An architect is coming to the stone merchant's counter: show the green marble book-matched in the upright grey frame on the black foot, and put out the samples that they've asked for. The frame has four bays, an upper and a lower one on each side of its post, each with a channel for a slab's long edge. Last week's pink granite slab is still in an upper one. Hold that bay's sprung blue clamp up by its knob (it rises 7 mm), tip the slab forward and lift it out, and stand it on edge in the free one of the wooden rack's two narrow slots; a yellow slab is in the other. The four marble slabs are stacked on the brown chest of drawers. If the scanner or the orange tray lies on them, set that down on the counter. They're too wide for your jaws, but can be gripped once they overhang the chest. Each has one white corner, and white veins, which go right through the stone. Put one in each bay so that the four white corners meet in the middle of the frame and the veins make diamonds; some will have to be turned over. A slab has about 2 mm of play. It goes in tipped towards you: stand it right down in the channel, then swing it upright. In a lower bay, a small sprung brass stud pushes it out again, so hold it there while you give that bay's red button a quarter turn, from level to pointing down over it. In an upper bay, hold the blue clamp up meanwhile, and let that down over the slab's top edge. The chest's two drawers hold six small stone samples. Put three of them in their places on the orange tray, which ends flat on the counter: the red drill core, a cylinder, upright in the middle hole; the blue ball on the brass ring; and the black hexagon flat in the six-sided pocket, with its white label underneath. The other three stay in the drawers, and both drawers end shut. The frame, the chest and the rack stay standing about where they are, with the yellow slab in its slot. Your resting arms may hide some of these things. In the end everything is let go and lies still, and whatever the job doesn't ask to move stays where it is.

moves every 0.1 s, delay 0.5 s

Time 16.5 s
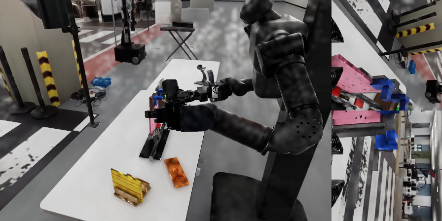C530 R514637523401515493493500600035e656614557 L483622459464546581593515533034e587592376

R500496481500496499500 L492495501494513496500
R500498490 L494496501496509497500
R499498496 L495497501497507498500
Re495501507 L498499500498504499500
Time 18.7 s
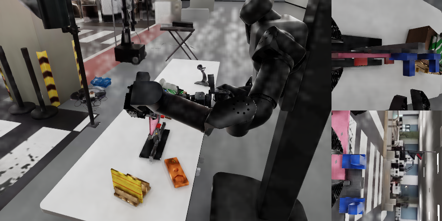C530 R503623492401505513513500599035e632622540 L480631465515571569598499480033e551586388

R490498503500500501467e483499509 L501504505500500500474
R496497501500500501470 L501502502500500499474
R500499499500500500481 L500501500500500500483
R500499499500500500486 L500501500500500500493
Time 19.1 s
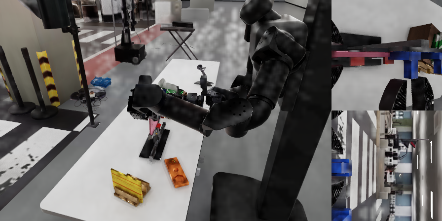C530 R493621490402501520520500598034e614623542 L482636471515571569598499480027e551588390

R500499499500500500486 L501501501500500500493
R500499499500500500486 L501501501500500500493
R500498499 L500501501500498498493
R500496499 L499502501500497497493
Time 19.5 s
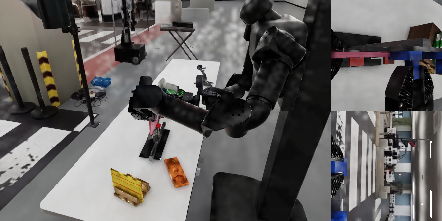C530 R490620491402500520520500598016e609623544 L482638472515571569598499480007e551589391

R500492499e487498511 L499502501
R500490499e483497514
R500490499
R500495499
R500496499
R500496499
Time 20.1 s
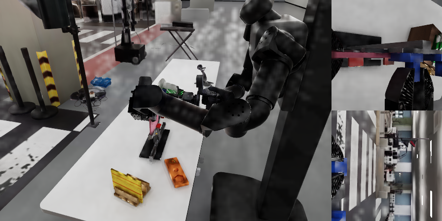C530 R490620491402501520520500598016e609623544 L482638472515571569598498481007e551589391

R500496499
R500496499
R500496499
R500496499
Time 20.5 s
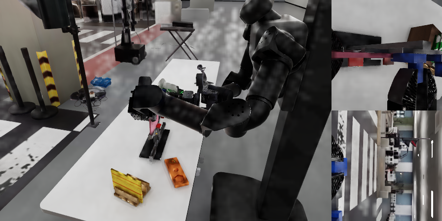C530 R490619491402501520520499598016e605622547 L482638472515571569598498481007e551589391

R500496499
R500496500
R500496500
R500497500
R500497500
R500497500
R500497500
R500497500
R500498500 L501502500500499502493
R500499500 L503501500501499505493
L505501498501501507493
Re487497510 L507502498502502509493
Re485496512 L507502498502501510493
R499498500 L508502498502500510493
L508502498502500509493
L507502498501500508493
Re489497507 L505502498501500506493
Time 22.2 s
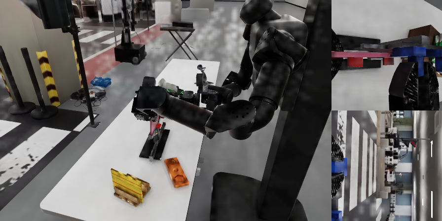C530 R490618491402501520520500598016e605622547 L483638472510571570598506480007e554589388

Re488496508 L504502498501500504493
L502502499
L501502499
hold
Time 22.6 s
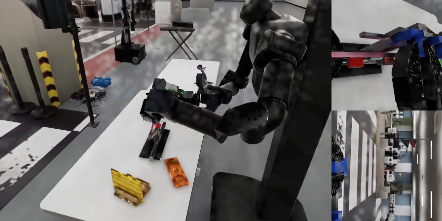C530 R490618491402501520520499598016e602621550 L486638472500569572596520480007e560588383

hold
hold
hold
hold
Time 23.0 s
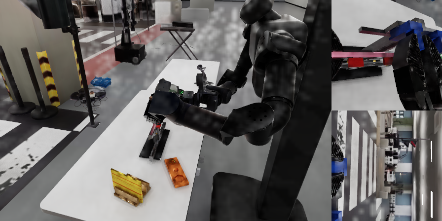C530 R490618491402501520520500598016e599621551 L487638471497568573595525480007e563588380

hold
hold
R500505500
R500511500
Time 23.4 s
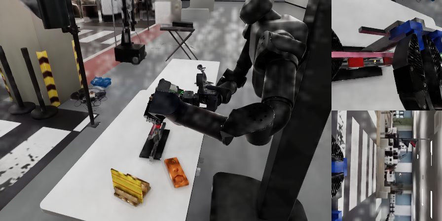C530 R490618491402501520520499598016e599620551 L487638471497568573595526480007e563588380

R500512500500500500514
R500512500
R502512499501500497515
R505516502502500496508
R519511500503501496500e507502507
R532508499503501496500e515504507
